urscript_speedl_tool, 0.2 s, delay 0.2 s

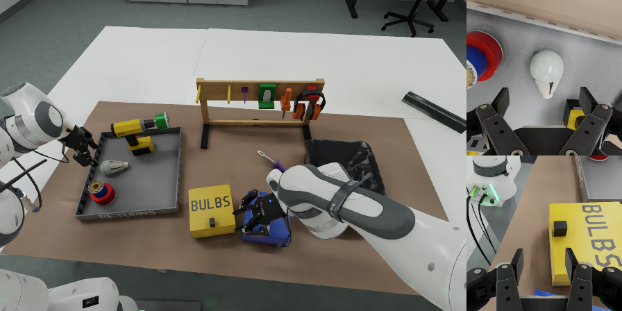R 5 711 262, -77 64 -9, -11 1 99, 50. L -536 744 533, 16 99 5, -30 0 95, 85. Camera 866, -1 81 58, 100 1 0

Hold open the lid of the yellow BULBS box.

speedl(in_tool([-0.003, -0.002, -0.005, 0.01, -0.01, 0.01]), a=5) # right
rq_move(108) # right
speedl(in_tool([0.000, 0.000, 0.000, 0.00, 0.00, 0.00]), a=5) # left
rq_move(7) # left
